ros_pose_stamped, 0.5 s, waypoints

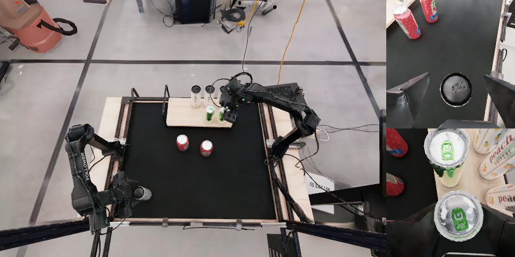R 199 -153 160, 8 41 -91, 98 -19 0, 53. L -232 261 188, 24 -66 -71, -94 -34 0, 76. Camera -292 9 1032, 40 1 -92, 1 -100 0
right_pose: {position: {x: 0.1988, y: -0.1530, z: 0.1598}, orientation: {x: -0.752, y: -0.623, z: -0.167, w: 0.135}}
right_gripper: {position: 0.0531}
left_pose: {position: {x: -0.2325, y: 0.2613, z: 0.1881}, orientation: {x: 0.756, y: -0.532, z: 0.311, w: 0.219}}
left_gripper: {position: 0.0760}

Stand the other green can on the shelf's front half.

right_pose: {position: {x: 0.1991, y: -0.1529, z: 0.1598}, orientation: {x: -0.752, y: -0.623, z: -0.167, w: 0.135}}
right_gripper: {position: 0.0673}
left_pose: {position: {x: -0.2352, y: 0.2637, z: 0.1803}, orientation: {x: 0.754, y: -0.536, z: 0.312, w: 0.220}}
left_gripper: {position: 0.0769}
